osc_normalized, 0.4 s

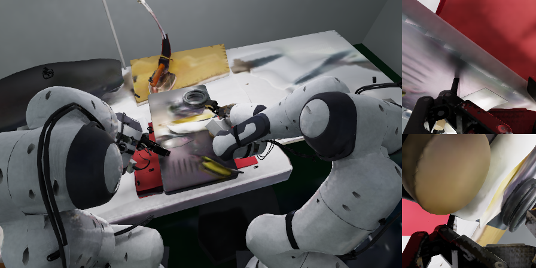R 584 -23 144, 59 42 -69, 27 70 66, 88. L 414 180 116, 24 -49 -84, 58 76 -28, 88. Camera -103 -2 957, 58 3 -81, 5 -100 0

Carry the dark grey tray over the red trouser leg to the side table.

[0.225, -0.601, 0.001, 0.013, 0.001, -0.146, -1.00, 0.201, -0.593, 0.008, 0.005, 0.000, 0.003, -1.00]
